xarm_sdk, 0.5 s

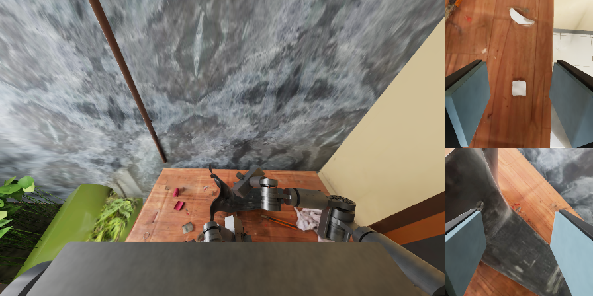R 473 -92 257, 56 25 -79, 65 -72 24, 48. L 217 -112 133, 2 -55 -84, -100 -4 0, 45. Base. Camera 69 1 850, 76 0 -65, 0 -100 0
right.set_servo_cartesian([472.7, -92.4, 257.3, 163.4, -34.2, 51.8])
right.set_gripper_position(500)
left.set_servo_cartesian([216.6, -112.0, 132.9, 179.9, -33.3, -87.6])
left.set_gripper_position(470)
base.move(0.0, 0.0, 0.0)

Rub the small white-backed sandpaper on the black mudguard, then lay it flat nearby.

finish()
